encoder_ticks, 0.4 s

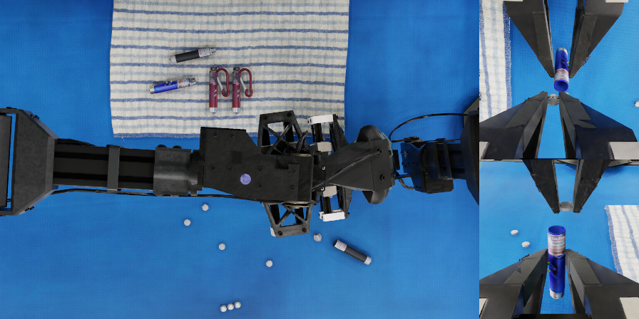R joints 8 32 61 2 -93 0, -45 -72 62, -10 99 -2, 99 10 1, 12. L joints -4 42 -40 0 90 -11, -40 -69 110, 1 4 -100, -99 -11 -2, 7. Camera -20 -14 860, 0 -1 -100, -2 -100 1
2139,2415,2746,2068,993,2047,12,1998,2525,1596,2048,3069,1925,7

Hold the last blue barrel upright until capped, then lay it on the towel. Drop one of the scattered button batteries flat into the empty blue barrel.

2137,2418,2744,2068,991,2047,0,2005,2537,1559,2043,3078,1930,4
